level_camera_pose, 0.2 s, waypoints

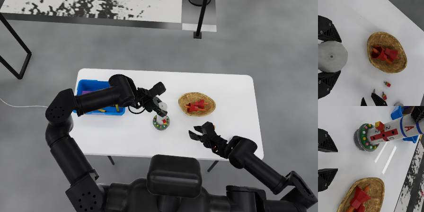R 211 1178 421, -44 70 56, 79 1 61, 33. L 34 1069 510, 45 87 20, 39 0 -92, 56. Camera 1298, 1 90 44, 100 -1 0
R553795355456570556579501561033 L509767377545587520539500408056

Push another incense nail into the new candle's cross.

R560798353456571555579501562034 L509768377545587518536501407043
